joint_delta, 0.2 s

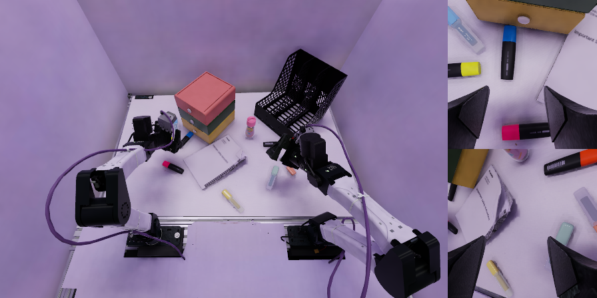R joints 20 55 35 -13 -1 40, 277 -171 159, 78 31 -55, -5 -84 -55, 77. L joints 3 85 46 -2 28 19, 379 254 108, 69 -42 -58, -50 -86 3, 68. Camera -127 20 854, 52 2 -85, 0 -100 -2

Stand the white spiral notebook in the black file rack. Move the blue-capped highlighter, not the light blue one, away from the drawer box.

R588615511595551800494 L497638590489491573496
